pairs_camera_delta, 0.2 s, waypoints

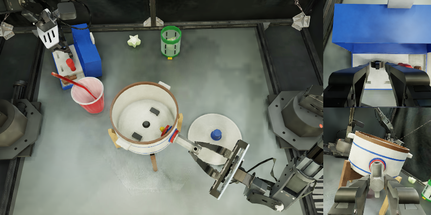R 85 104 641, -85 -47 24, 50 -86 7, 22. L -332 -213 891, 31 30 90, 41 82 -41, 24. Camera 778, 0 -44 -90

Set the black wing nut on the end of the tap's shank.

R: position x=+0 y=+0 z=-1 rotation rx=+0.1 ry=+0.0 rz=+0.0 grip=-22 | L: position x=+1 y=+3 z=+7 rotation rx=+0.4 ry=+0.6 rz=+0.2 grip=-1
